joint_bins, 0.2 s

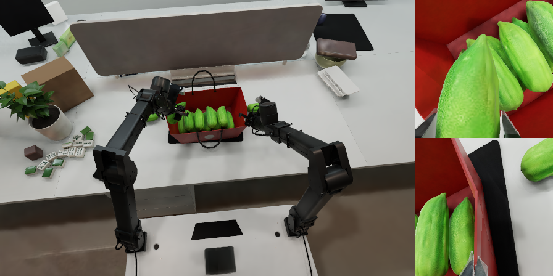R joints 12 99 60 -2 -8 37, 457 -186 110, 71 28 -65, -15 -84 -53, 3. L joints -19 117 110 -54 5 11, 480 129 169, 42 -25 -87, -50 -86 1, 48. Camera -99 29 918, 50 -3 -86, -9 -100 -2

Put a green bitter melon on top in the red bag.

128 128 128 128 128 128 0 102 153 159 117 101 66 10
